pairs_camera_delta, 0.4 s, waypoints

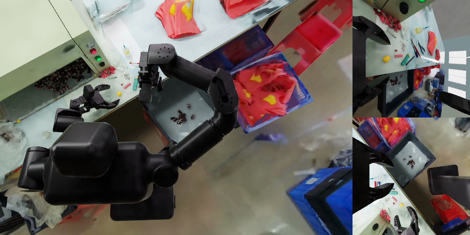R -115 -140 1000, 0 23 97, -100 -9 2, 55. L -330 -136 1141, 69 -38 61, 60 78 -19, 93. Camera 1117, 0 -24 -97

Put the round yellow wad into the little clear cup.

R: position x=+0 y=+0 z=+0 grip=+1 | L: position x=+1 y=-2 z=+7 rotation rx=+0.5 ry=-0.3 rz=+0.0 grip=-29
